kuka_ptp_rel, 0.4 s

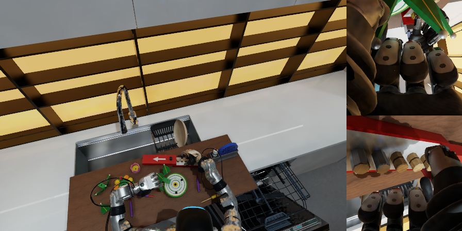R joints -53 -19 26 13 -30 18 45, 385 11 79, -19 59 -78, -92 -38 -6, 31, tips 11 -84 145, 10 -127 143, 12 -90 92, 28 -90 92, 44 -95 87. L joints -12 52 19 1 4 -74 -48, 232 144 134, 26 -38 -89, 26 -86 44, 4, tips -4 105 129, -7 119 130, 0 97 84, 14 99 85, 28 102 82. Camera -56 61 1038, 63 1 -78, 1 -100 -1

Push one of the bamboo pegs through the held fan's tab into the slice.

R: PTP_REL {A1 -3.62, A2 3.03, A3 0.81, A4 7.42, A5 0.54, A6 -0.60, A7 -0.44}
R: GRIP(29.1)
L: PTP_REL {A1 -0.84, A2 -0.21, A3 -0.62, A4 0.86, A5 0.04, A6 -0.82, A7 0.09}
L: GRIP(0.0)
